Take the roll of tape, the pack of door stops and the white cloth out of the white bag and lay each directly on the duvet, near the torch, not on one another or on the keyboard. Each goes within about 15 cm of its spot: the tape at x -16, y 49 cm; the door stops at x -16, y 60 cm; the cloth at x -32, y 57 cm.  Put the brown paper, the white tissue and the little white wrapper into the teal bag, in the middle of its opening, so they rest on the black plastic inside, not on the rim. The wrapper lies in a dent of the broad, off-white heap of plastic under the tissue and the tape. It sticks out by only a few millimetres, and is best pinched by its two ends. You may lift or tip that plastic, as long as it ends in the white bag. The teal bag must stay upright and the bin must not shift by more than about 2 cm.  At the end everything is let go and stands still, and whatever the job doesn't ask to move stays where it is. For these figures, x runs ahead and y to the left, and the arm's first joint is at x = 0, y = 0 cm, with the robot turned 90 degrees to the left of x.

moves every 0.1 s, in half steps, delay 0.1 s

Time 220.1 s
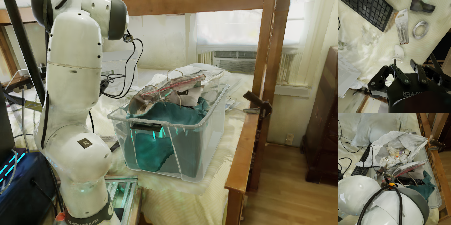C527 R389617497480593531476526407050e451498392

R496502505
R495502503
R497504502
R497504502
R497504502
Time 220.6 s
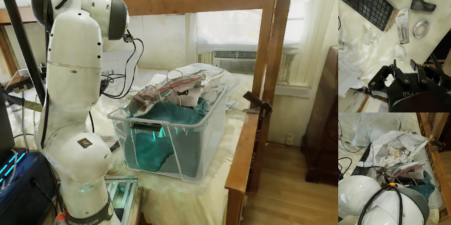C527 R389617497479593531475526407050e451498392

hold
hold
hold
R501498504
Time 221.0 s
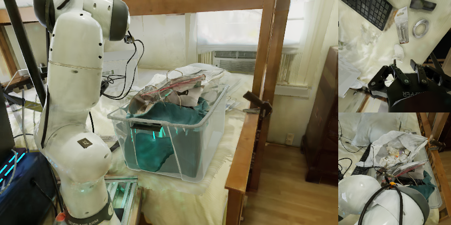C527 R388618497478593531475525407050e452499393

R501498504
R501498504
hold
hold
hold
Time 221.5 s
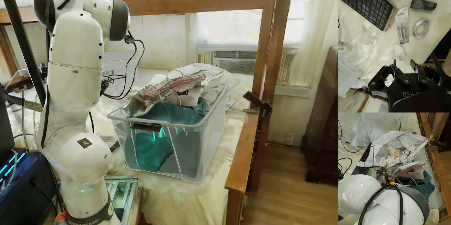C527 R388618498478593531475526407050e452499393

hold
hold
hold
hold
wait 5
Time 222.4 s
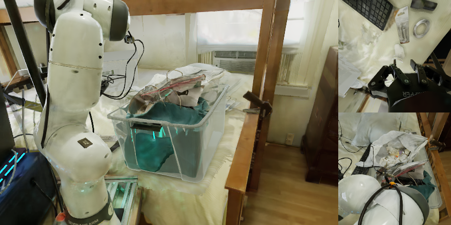C527 R388618498478593531475526407050e452499393

hold
hold
hold
hold
hold
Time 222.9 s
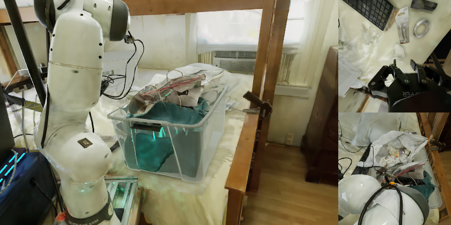C527 R388618498478593531475526407050e452499393

done
